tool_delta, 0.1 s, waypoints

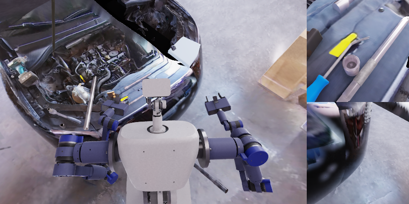R 418 1111 613, -5 34 94, 95 -29 15, 82. L -236 1056 546, 21 64 74, 96 0 -27, 82. Camera 1156, -1 89 46, 100 2 0

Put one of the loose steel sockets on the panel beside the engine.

R500500500 L499501504500500500460
